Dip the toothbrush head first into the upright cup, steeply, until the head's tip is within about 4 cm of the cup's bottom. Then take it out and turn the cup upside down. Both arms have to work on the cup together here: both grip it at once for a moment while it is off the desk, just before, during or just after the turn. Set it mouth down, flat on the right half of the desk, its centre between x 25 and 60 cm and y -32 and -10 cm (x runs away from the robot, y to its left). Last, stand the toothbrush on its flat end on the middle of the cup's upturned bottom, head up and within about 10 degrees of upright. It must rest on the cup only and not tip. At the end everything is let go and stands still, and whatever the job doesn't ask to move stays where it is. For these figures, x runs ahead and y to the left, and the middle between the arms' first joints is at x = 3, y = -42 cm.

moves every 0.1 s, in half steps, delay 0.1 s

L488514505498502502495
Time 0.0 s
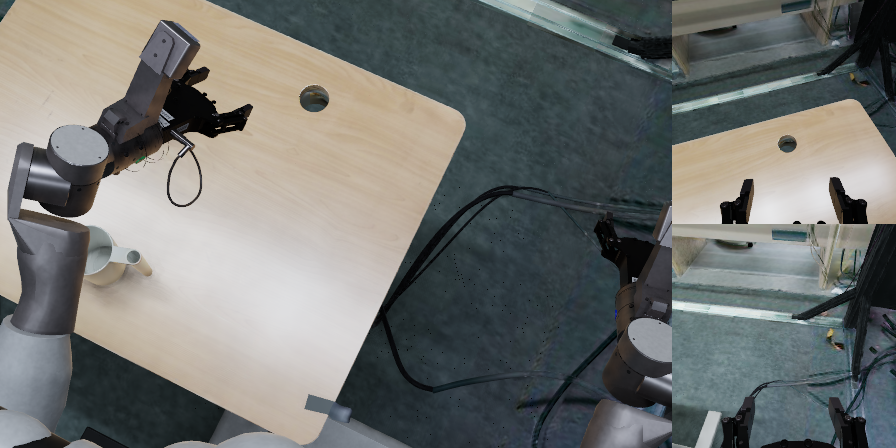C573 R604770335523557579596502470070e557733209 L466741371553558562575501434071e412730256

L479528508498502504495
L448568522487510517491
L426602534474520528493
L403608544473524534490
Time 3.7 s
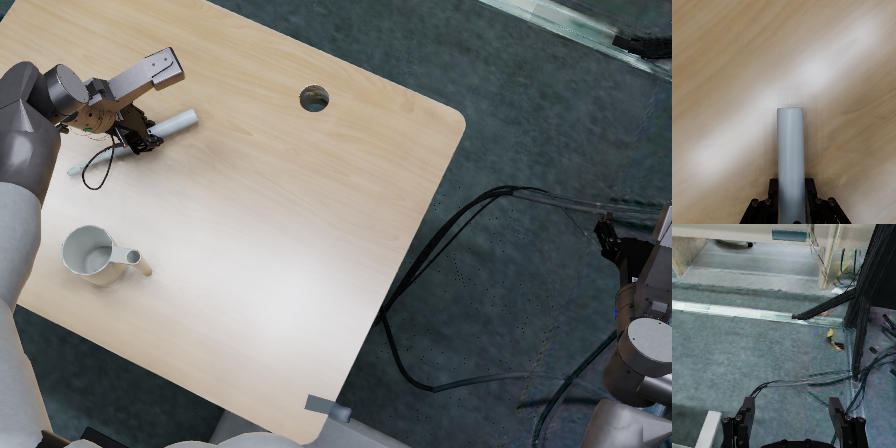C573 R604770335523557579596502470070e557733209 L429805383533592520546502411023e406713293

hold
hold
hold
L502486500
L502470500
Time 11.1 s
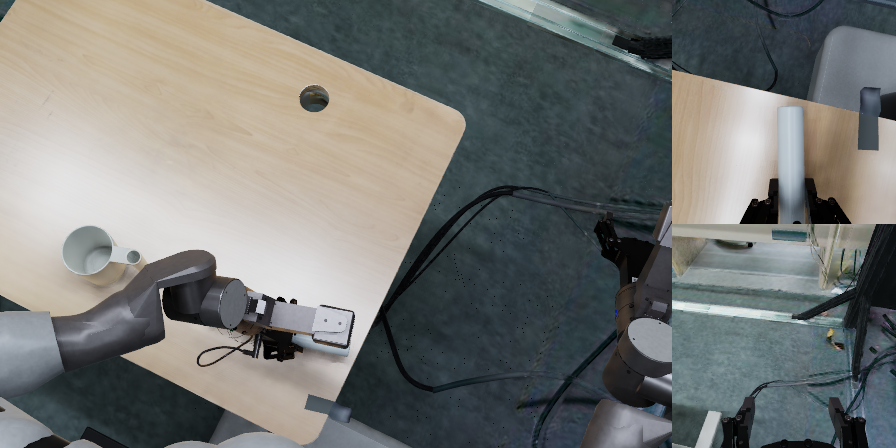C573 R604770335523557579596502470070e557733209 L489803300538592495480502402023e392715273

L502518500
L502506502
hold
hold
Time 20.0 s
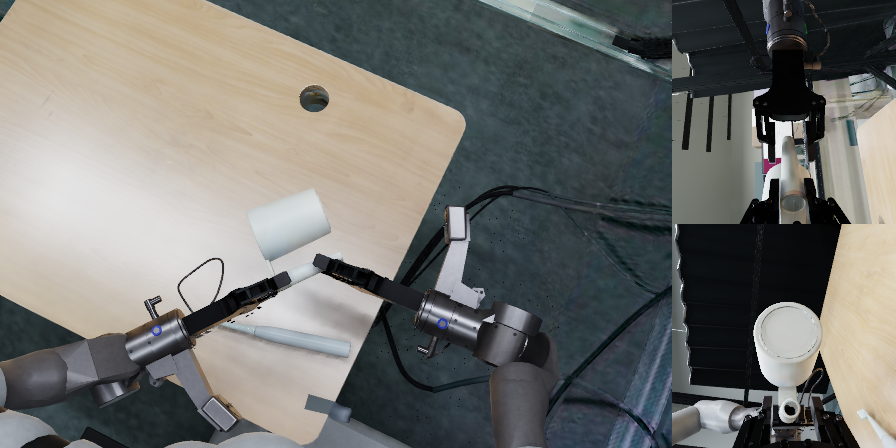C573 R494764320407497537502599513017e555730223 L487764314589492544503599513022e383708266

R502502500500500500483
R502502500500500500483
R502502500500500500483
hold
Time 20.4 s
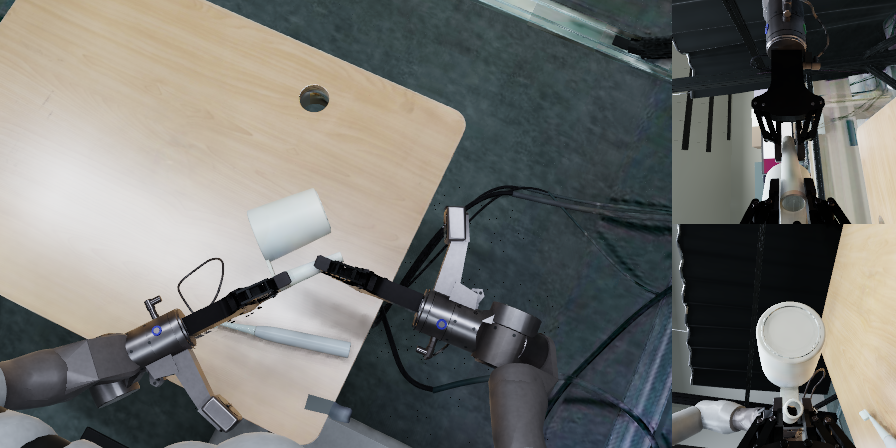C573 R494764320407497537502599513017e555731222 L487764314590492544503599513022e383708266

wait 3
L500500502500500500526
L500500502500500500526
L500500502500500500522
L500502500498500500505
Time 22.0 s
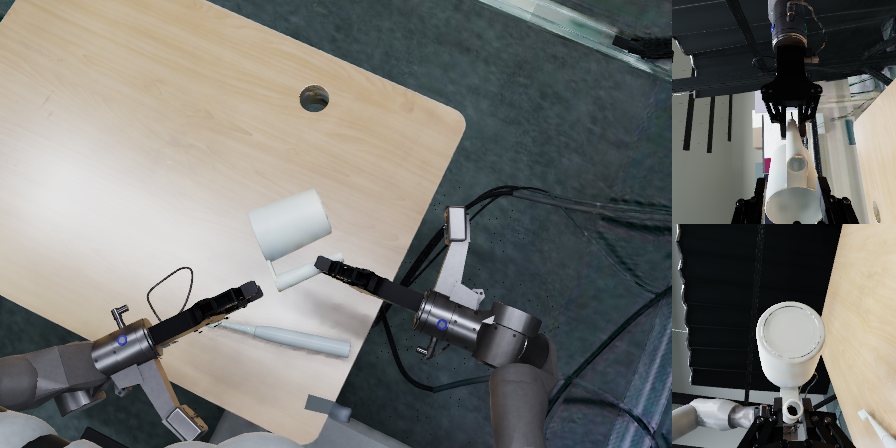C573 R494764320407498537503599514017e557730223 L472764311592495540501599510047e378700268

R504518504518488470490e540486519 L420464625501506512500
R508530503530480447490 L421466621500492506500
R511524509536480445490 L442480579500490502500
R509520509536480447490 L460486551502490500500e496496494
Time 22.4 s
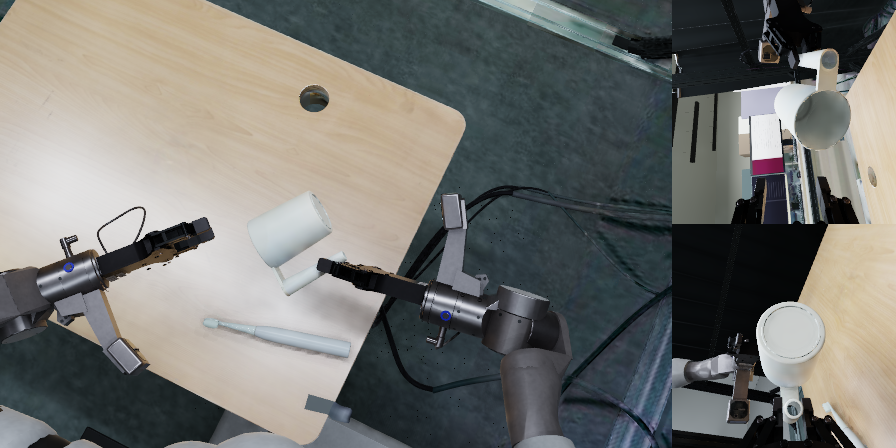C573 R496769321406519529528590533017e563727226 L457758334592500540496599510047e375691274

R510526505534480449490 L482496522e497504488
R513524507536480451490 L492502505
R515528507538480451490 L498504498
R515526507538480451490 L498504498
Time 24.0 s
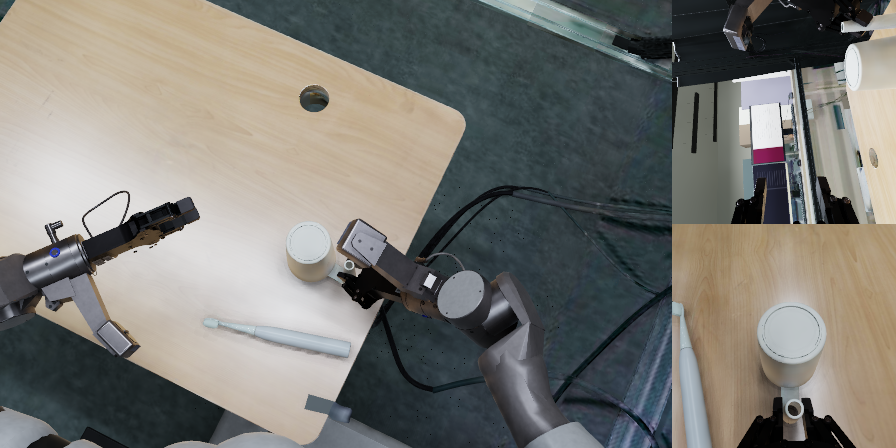C573 R504792325440572535551500586017e574722229 L455757336591499542496599509047e374692272

R496504500
R496504500
R498502498
hold
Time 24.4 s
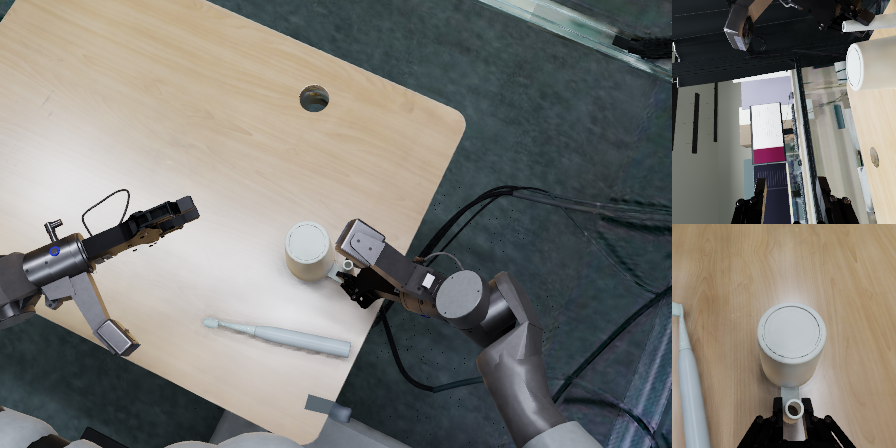C573 R503792325440572535551500586017e573722229 L455757336591499542496599510047e374692272

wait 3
R502502500500500500531
R502502500500500500531
R500502500498500500526
R500500500500500500508
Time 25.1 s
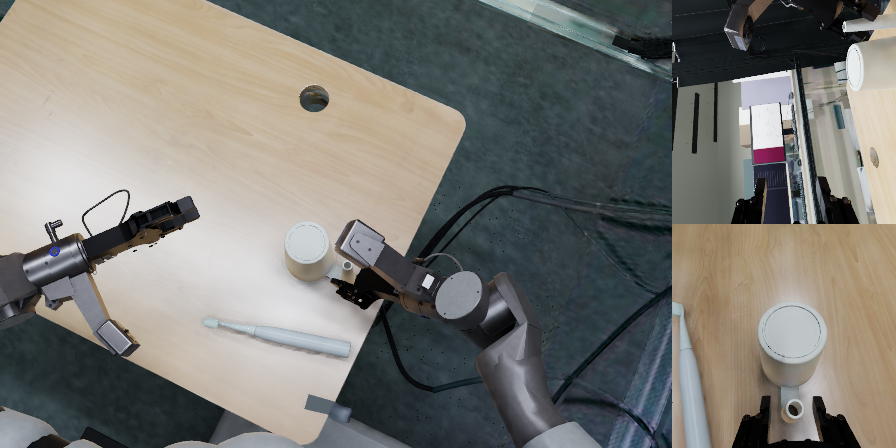C573 R503793324440572535551501586046e573722229 L455757336591499542496599510047e374692272

hold
hold
hold
hold
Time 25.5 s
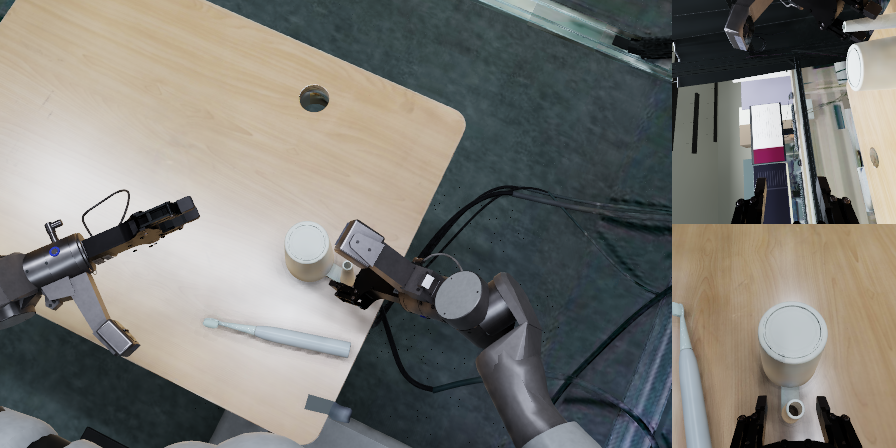C573 R503792324440572535551500586047e574722228 L455757336591499542496599510047e374692272

R511486493
R523474486
R540456471496496496500
R549444456493494493500
R505472433486482471500
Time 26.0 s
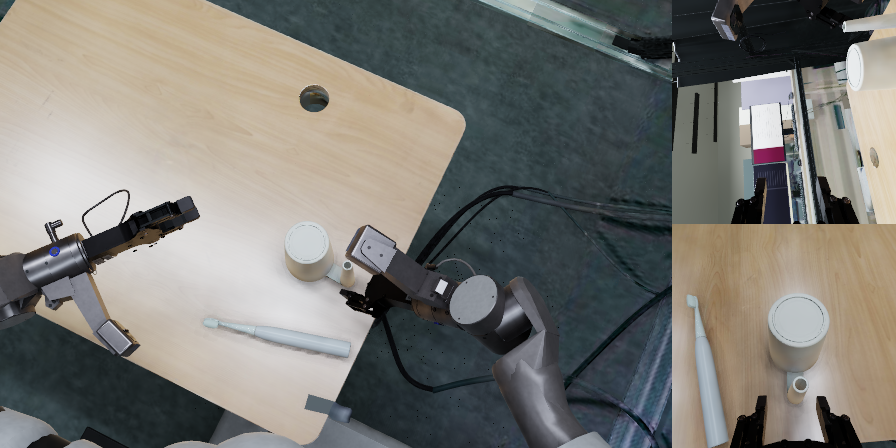C573 R510785318441575531549502587047e578719228 L455757336591499542496599510047e374692272

R454512407474468454500
R401522414480458449500
R391518439490458447500
R415514467495468462500
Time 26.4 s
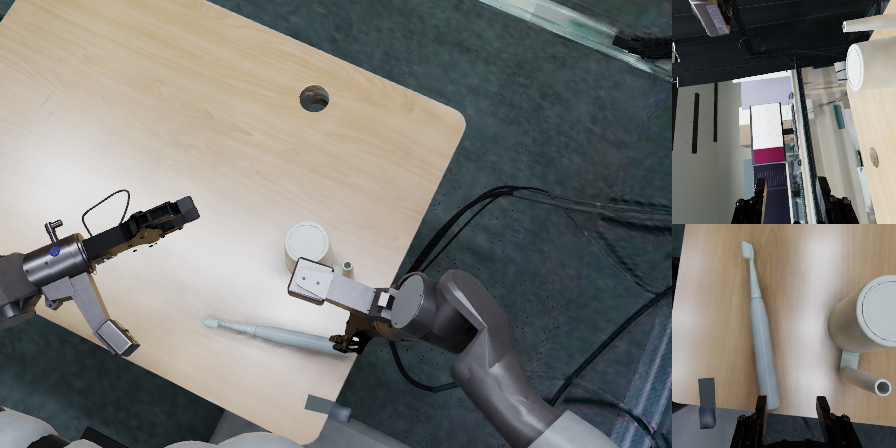C573 R497790301469595507528502596047e576715237 L455757336591499542496599510047e374692272

R451512492498480478500
R490510505501494488500
R494502502
hold
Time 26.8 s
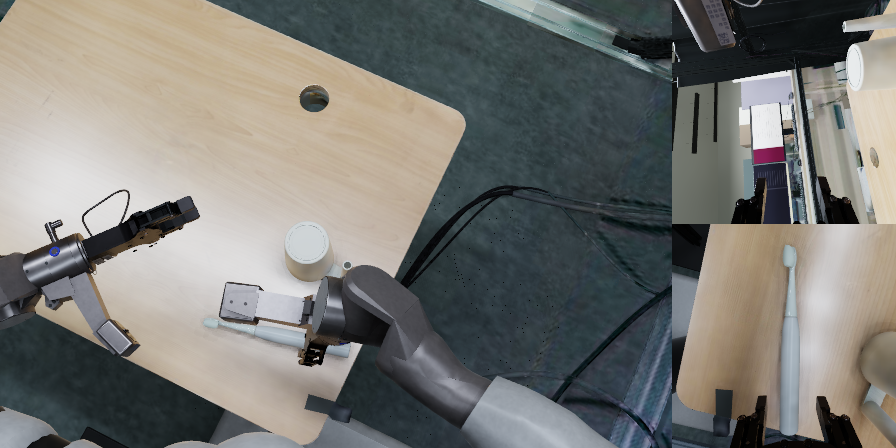C573 R491792300478597505519500598047e567713247 L455757336591499542496599510047e374692272

hold
hold
R496510502
R494522502
R490544499
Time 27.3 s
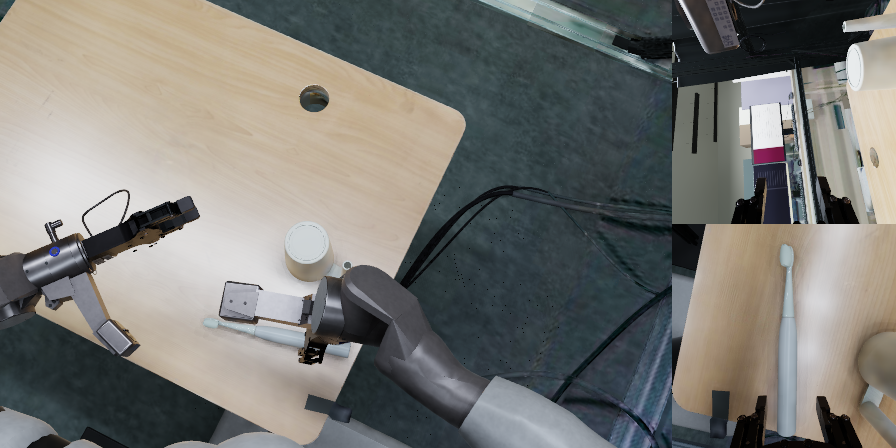C573 R490795300478597505519499598047e565714247 L455757336591499542496599510047e374692272

R486558499
R486556497
R488548497
R492530499
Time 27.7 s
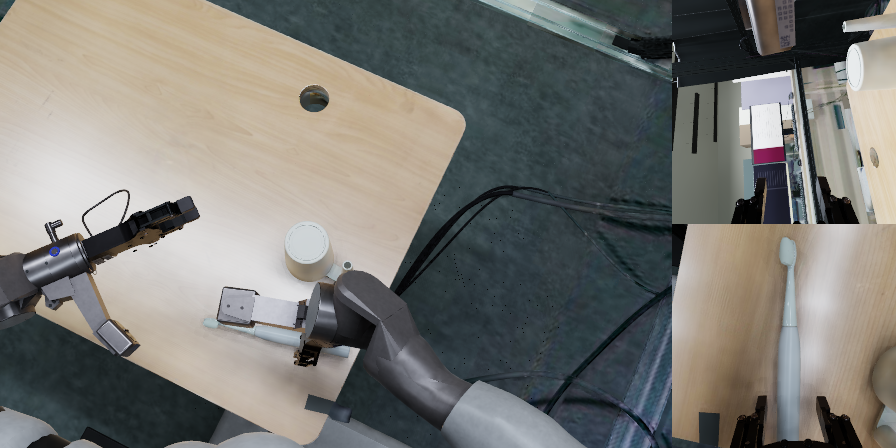C573 R488804301478597505519499598047e561717246 L455757336591499542496599510047e374692272

R494518496
R496508500500500500460
R498504498498500500460
R500500500500500500465
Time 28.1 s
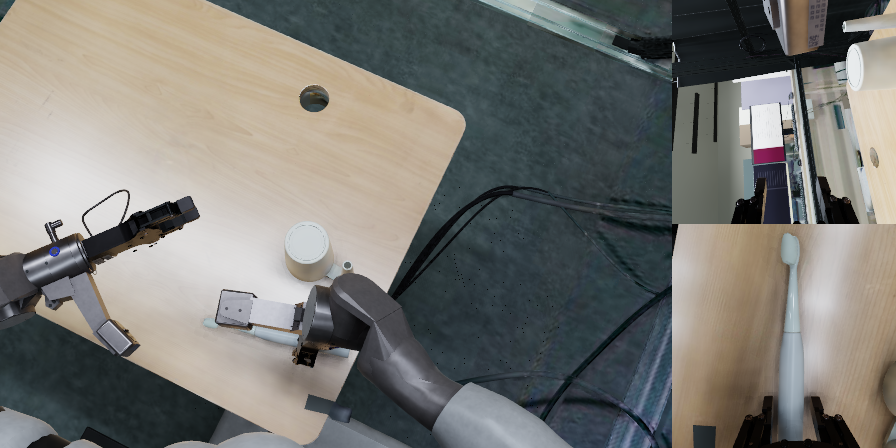C573 R488806300478597505520500598024e559718245 L455757336591499542496599510047e374692272

R500500500500500502477
R500500500500500502476
R500500500498502500476
hold
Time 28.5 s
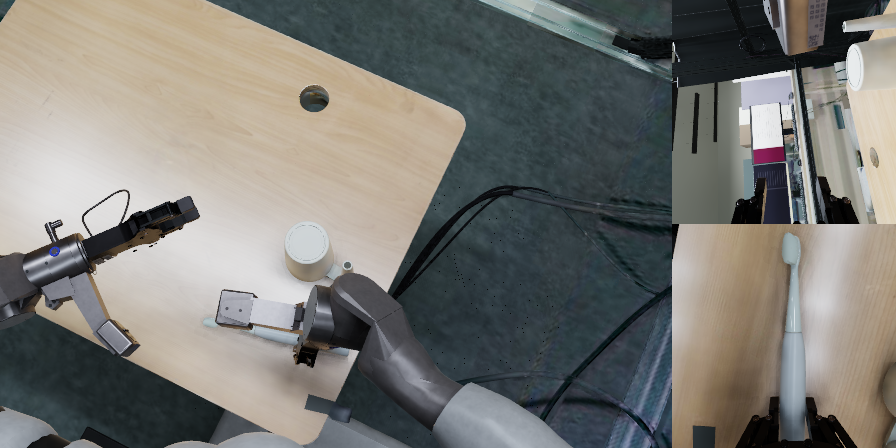C573 R488806300478597505520500598024e559718245 L455757336591499542496599510047e374692272

hold
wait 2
R500484500
R500470500
R498442506504498506490
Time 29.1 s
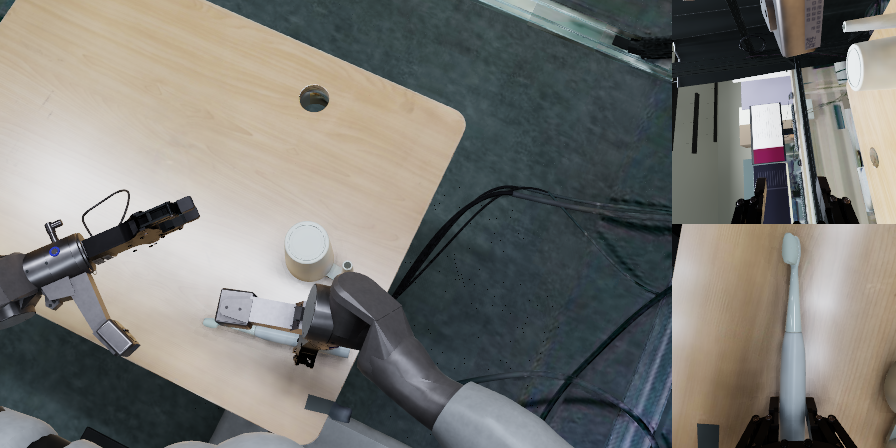C573 R488804300478597504520501598024e562717245 L455757336591499542496599510047e374692272

R499424510509498511490
R498418524523500532490
R497422532534502551490
R507432532533506556490
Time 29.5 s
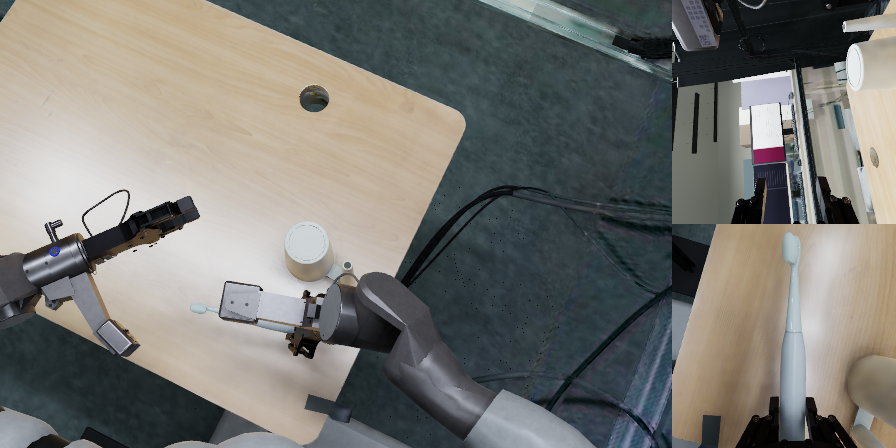C573 R486788305457588518520490597024e571717238 L455757336591499542496599510047e374692272

R504436530530506554490
R507436540530508552490
R507438542528510552490
R510440547524516552490
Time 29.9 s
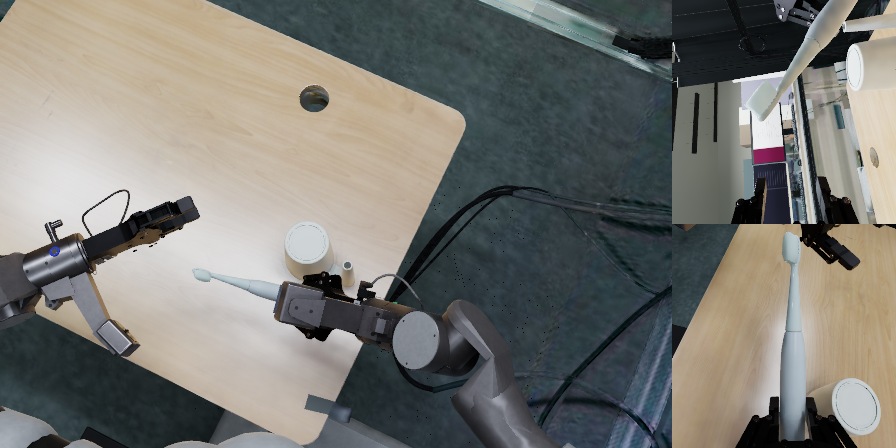C573 R485772313428558538530478593024e578721223 L455757336591499542496599510047e374692272

R512446549522520550490
R512452549520522551490
R510458547518524553490
R507466544516528553490
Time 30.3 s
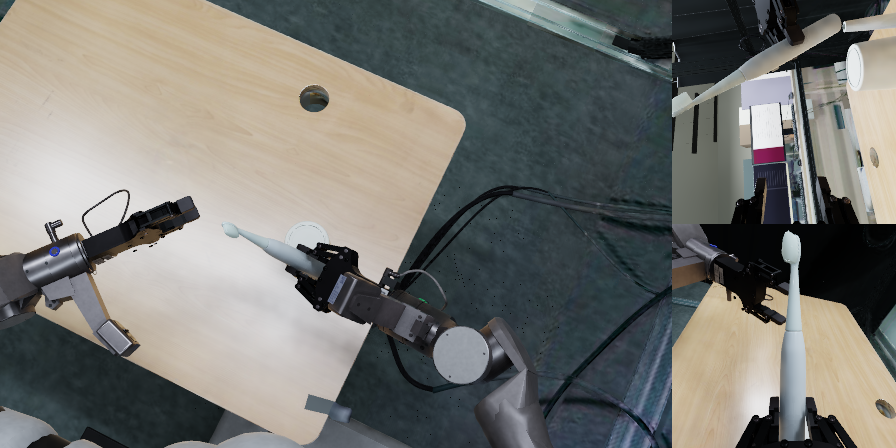C573 R487760324420520556552479583024e574726217 L455757336591499542496599510047e374692272

R507474542514528551490
R507484536512528553490
R507490534515530557490
R502520520507520538490
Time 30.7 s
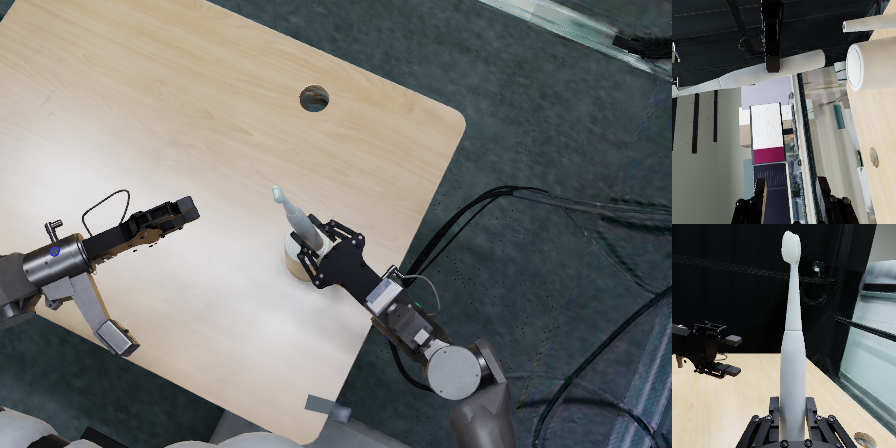C573 R490754332432482571573494568024e561730217 L455757336591499542496599510047e374692272

R497544512501510518490
R501536508500504506490
R498526506
R500508504
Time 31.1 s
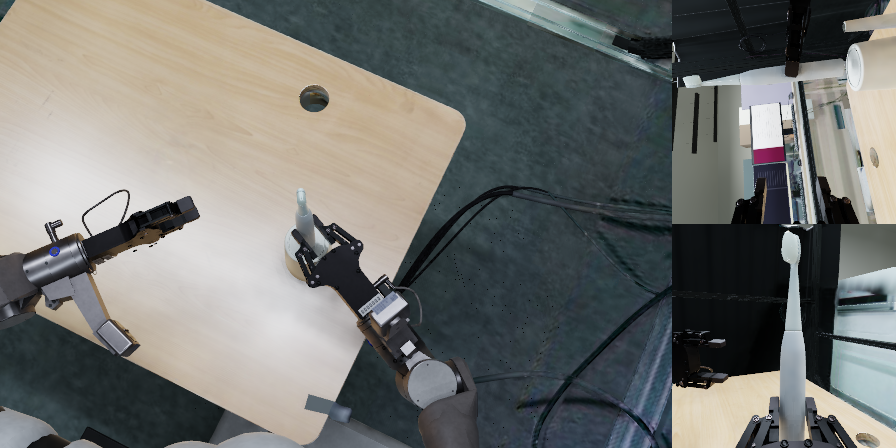C573 R489762333437477574576500565024e551731222 L455757336591499542496599510047e374692272

hold
R500494504
R500494502
R500496502
hold
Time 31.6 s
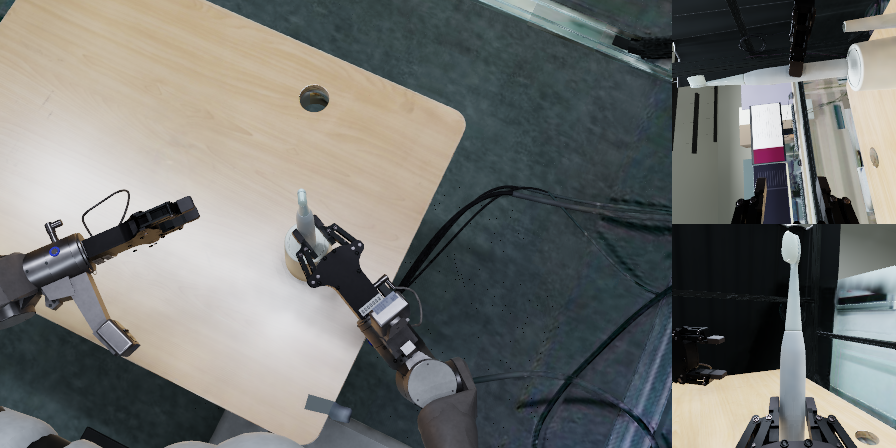C573 R489762333437477574576500565024e551731223 L455757336591499542496599510047e374692272

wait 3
R500502500
R500504500
R500506500
R500506500
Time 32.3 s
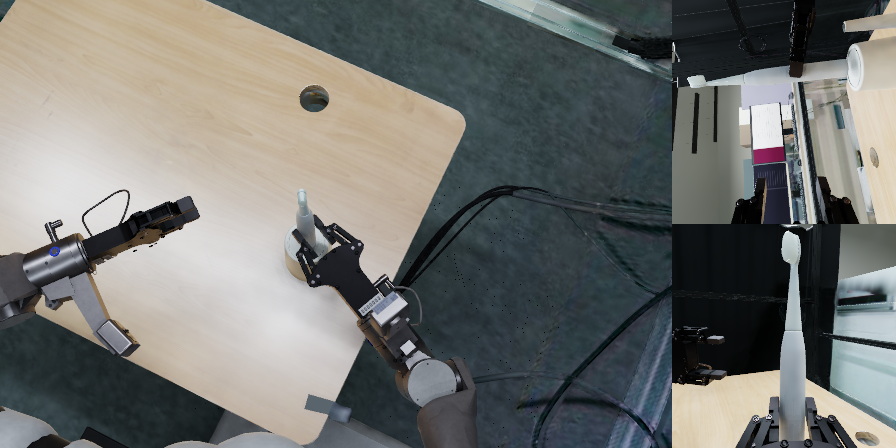C573 R489762333437477574576500565024e550731223 L455757336591499542496599510047e374692272

R500508500
R500508500
R500508502
R500506502
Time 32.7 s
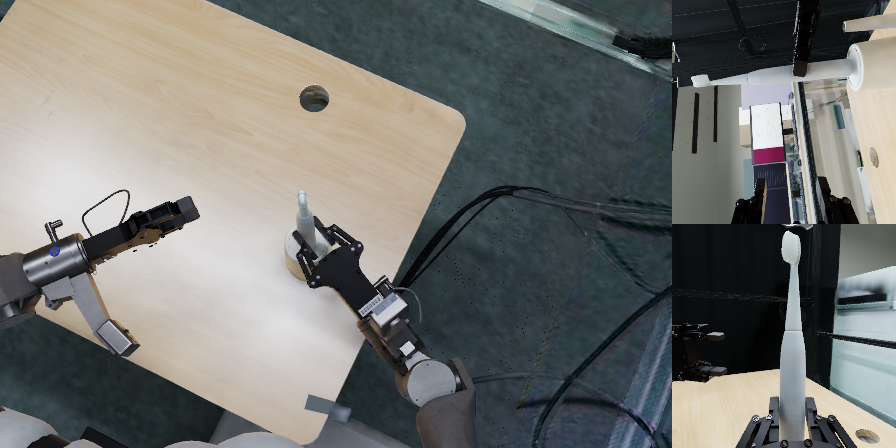C573 R489764333437477574576500565024e549731224 L455757336591499542496599510047e374692272

R500506500
R500506500
R500508500
R500508500
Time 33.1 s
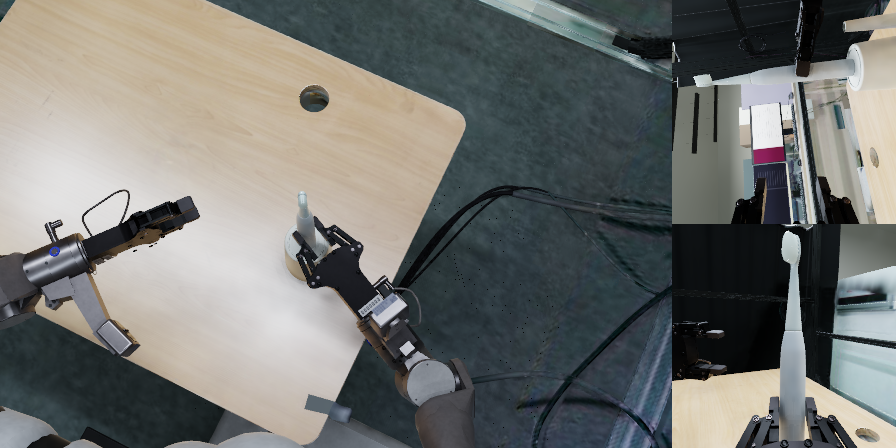C573 R489764333437476574576500565024e548731225 L455757336591499542496599510047e374692272

R500510500
R500500500
R500500500500500500490
hold
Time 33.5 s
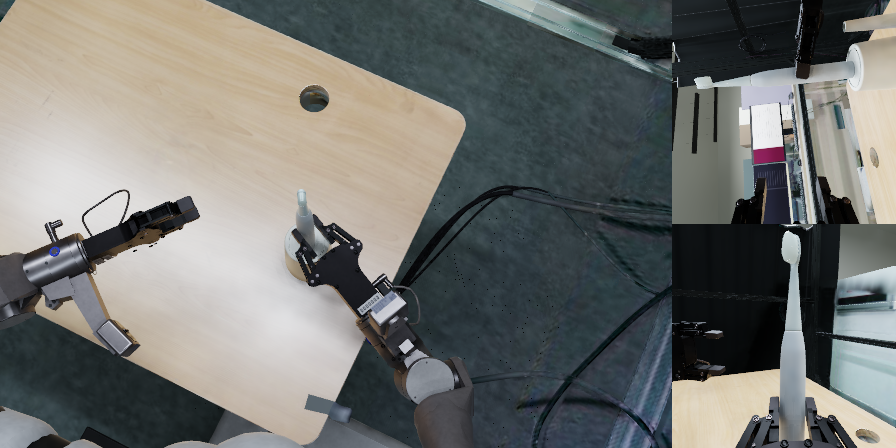C573 R489764334437476574576499565024e548730226 L455757336591499542496599510047e374692272

R500504498
hold
hold
R502504500
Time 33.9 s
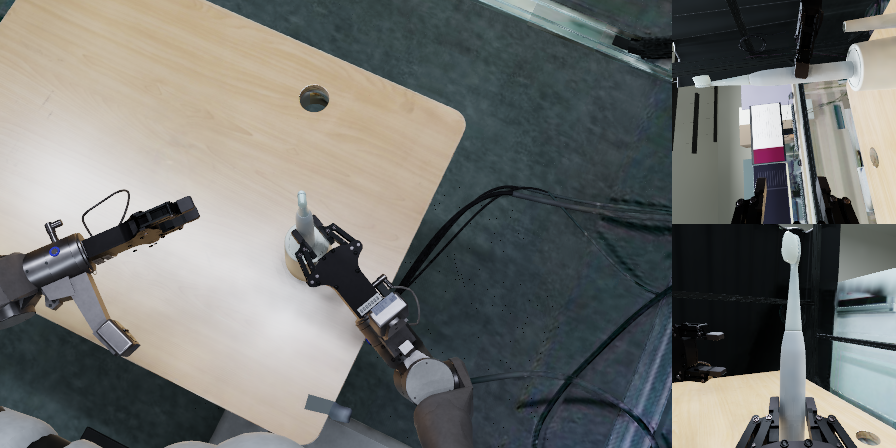C573 R489764334437475574576500565024e548730226 L455757336591499542496599510047e374692272

R502504500
hold
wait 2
R500500500500500500531
R500500500500500500531
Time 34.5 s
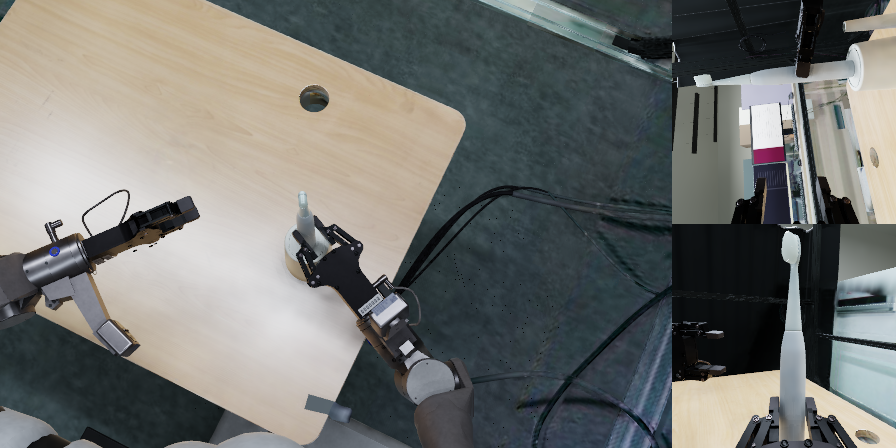C573 R489764333437476574576500565027e548730226 L455757336591499542496599510047e374692272

R500500500500500500527
R500500500500500500509
hold
hold
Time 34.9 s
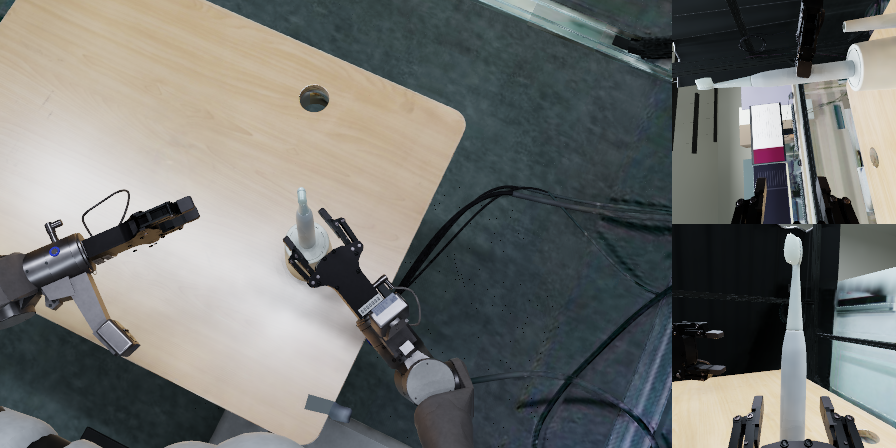C573 R489765333437476574576500565054e548731225 L455757336591499542496599510047e374692272

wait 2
R511500485
R524500472
R548506444
R562504425
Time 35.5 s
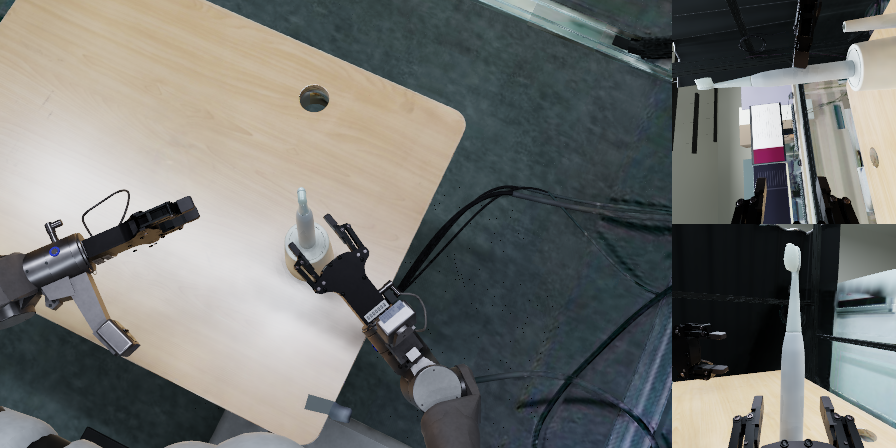C573 R494764329437475574576499565054e552731220 L455757336591499542496599510047e374692272

R555506433
R538506451
R518502474
R507502489
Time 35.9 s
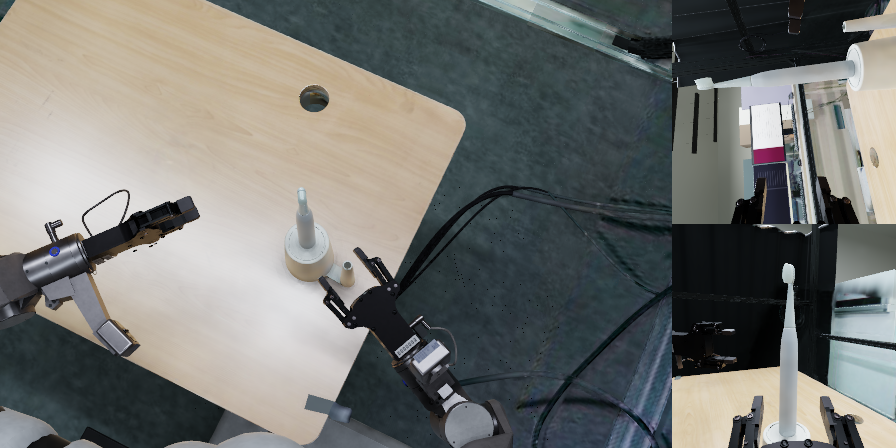C573 R502764319437476574576499565054e560732210 L455757336591499542496599510047e374692272

hold
hold
hold
hold
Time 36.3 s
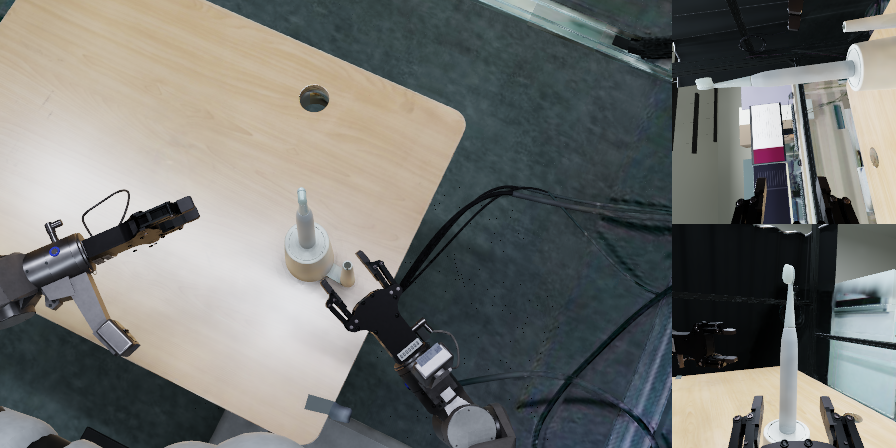C573 R502764318437475574576499565054e560732209 L455757336591499542496599510047e374692272

hold
hold
hold
hold
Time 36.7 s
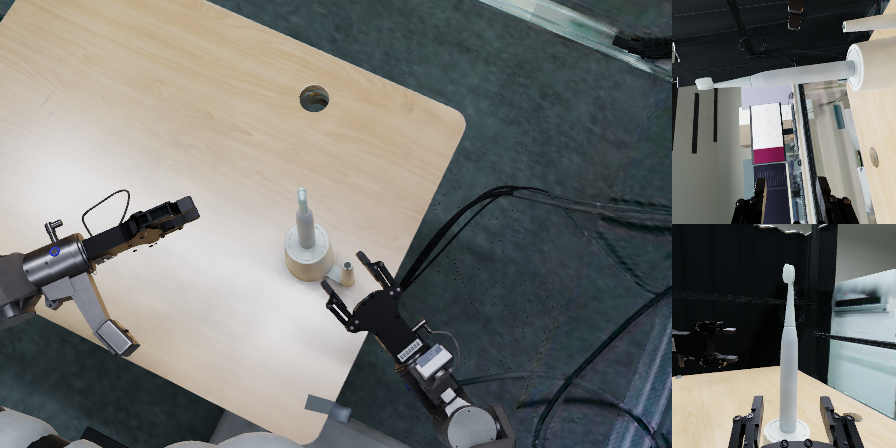C573 R502764318437476574576500565054e560732209 L455757336591499542496599510047e374692272

hold
hold
hold
hold
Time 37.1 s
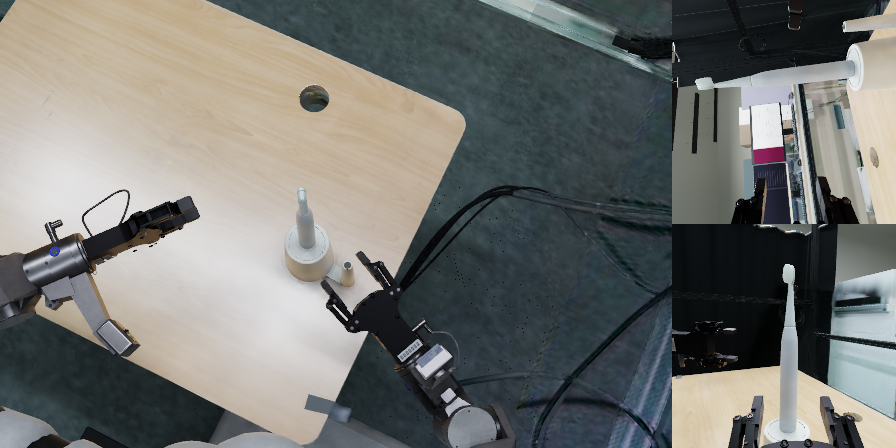C573 R502764318437476574576500565054e560732209 L455757336591499542496599510047e374692272

hold
hold
hold
hold
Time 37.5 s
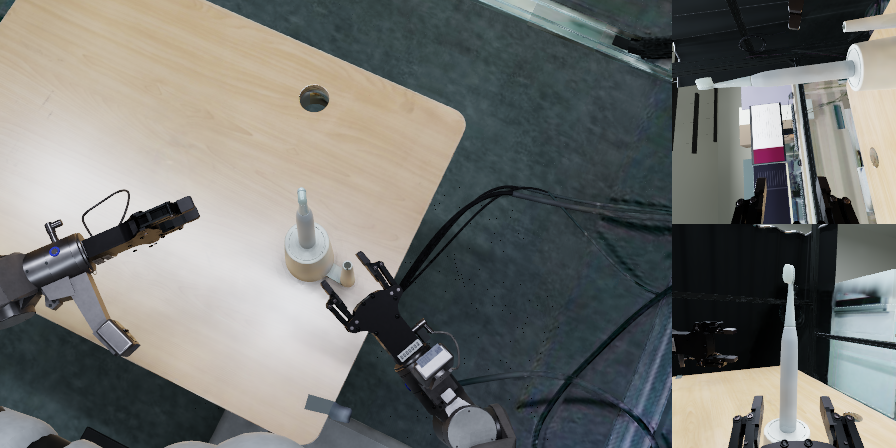C573 R502764318437476574576500565054e560732209 L455757336591499542496599510047e374692272

done
